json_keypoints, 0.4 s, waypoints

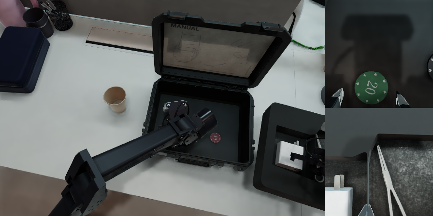R 344 -357 205, 48 -5 -88, -11 -99 0, 1. L 410 -4 30, 37 15 -92, 34 -94 -2, 56. Camera 146 -7 778, 42 8 -91, 19 -98 0
{"right": {"points": [286.8, -350.8, 310.6, 345.3, -346.3, 205.4, 343.0, -367.5, 205.4]}, "left": {"points": [365.4, -22.3, 140.4, 422.5, -40.1, 29.6, 396.9, 31.2, 30.9]}}

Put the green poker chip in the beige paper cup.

{"right": {"points": [286.7, -350.8, 310.5, 345.1, -347.0, 205.2, 343.1, -366.9, 205.3]}, "left": {"points": [366.4, -22.4, 126.9, 423.2, -40.9, 16.2, 398.0, 30.1, 17.1]}}
